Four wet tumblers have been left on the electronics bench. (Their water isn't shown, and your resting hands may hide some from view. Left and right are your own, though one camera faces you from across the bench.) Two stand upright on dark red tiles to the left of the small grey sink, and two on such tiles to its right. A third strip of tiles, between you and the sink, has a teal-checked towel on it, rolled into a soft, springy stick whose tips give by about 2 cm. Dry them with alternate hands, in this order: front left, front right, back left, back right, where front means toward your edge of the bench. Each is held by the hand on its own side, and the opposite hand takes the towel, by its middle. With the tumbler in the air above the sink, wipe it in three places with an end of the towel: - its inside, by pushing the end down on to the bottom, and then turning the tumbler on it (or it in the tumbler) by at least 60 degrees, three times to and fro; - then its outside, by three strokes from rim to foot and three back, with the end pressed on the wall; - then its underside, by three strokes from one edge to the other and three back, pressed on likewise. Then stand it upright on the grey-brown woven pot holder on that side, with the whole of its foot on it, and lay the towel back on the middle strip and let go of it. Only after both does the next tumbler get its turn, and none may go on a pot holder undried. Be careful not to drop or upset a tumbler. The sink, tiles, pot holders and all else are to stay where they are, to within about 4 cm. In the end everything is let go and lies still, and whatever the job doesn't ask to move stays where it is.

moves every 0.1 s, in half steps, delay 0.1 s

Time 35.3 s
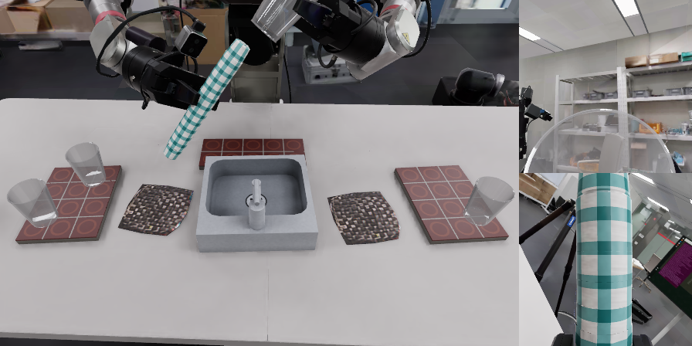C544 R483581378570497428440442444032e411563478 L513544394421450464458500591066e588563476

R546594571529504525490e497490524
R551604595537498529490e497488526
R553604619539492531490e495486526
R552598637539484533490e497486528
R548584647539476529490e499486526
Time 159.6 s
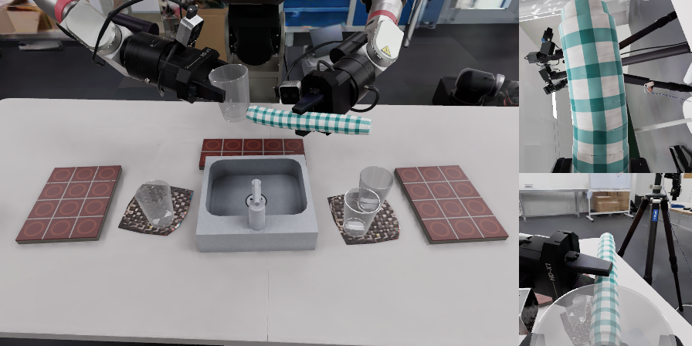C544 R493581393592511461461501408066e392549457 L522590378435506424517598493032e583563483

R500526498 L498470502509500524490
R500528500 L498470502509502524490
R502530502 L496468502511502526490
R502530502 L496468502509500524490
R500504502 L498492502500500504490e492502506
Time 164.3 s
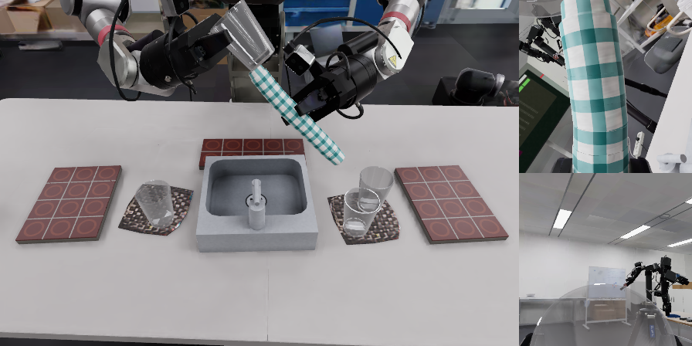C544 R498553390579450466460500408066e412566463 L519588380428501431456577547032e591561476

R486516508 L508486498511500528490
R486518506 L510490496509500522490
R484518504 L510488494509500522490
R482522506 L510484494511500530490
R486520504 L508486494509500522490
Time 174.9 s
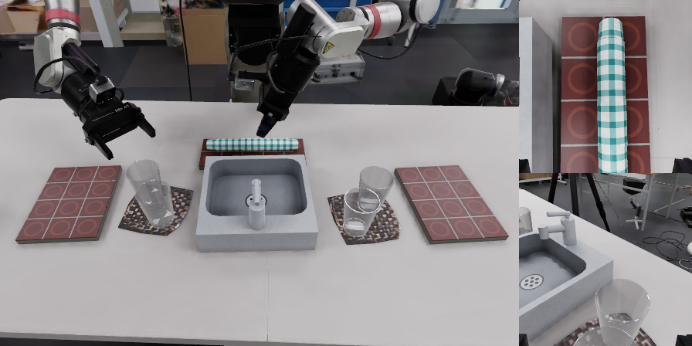C544 R439613394569526433430500428087e395549478 L508623425453588501501499600087e589565461

R475446521 L573446464499500536500e610408487
R478456519 L563456468499500530500
R482464514 L555466475501498522500
R490480508 L530482487500498510500
R496492502 L512498494e514480488
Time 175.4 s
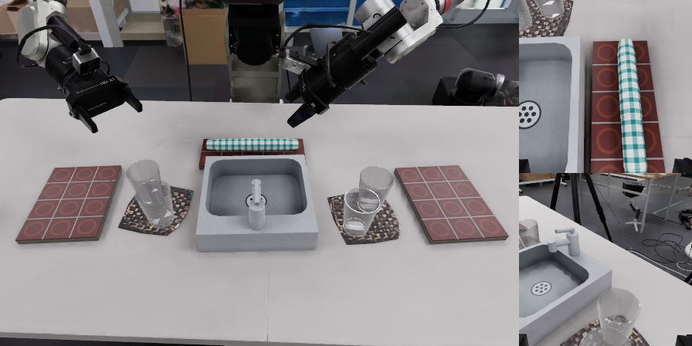C544 R434602399569526433430500428087e390538484 L522611418431572500501500600087e611547459

Le508490488
hold
hold
hold
hold
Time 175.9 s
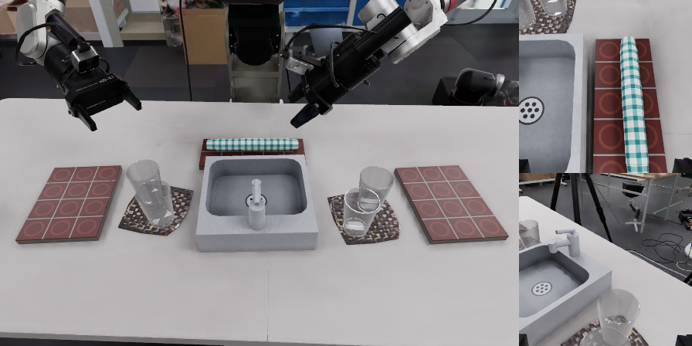C544 R434602399569526433430500428087e389538485 L523611417431572500500500600087e612544458

hold
hold
hold
hold
hold
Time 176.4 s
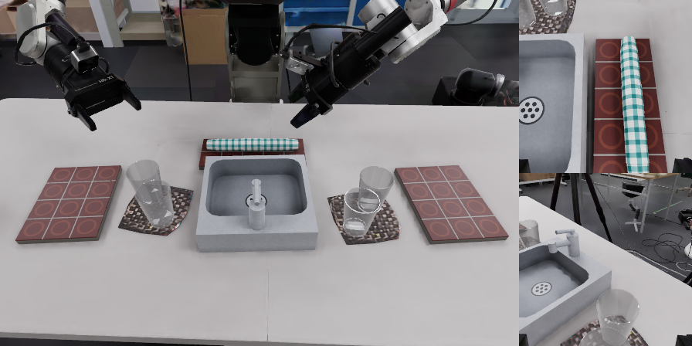C544 R433601399569526433430500428087e389538485 L523611417431572500500500600087e612544458

hold
hold
hold
hold
hold
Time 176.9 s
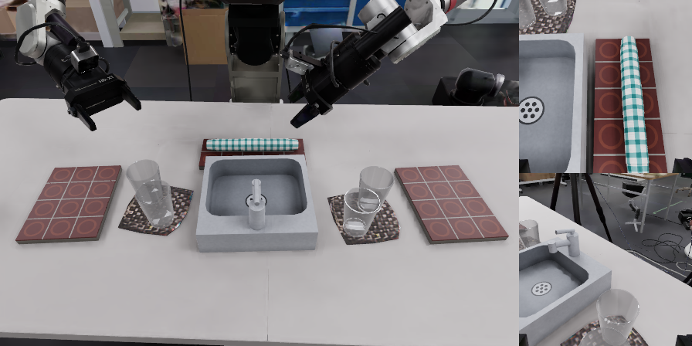C544 R433601399569526433430500428087e389537485 L523611417431572500500500600087e612544458

done
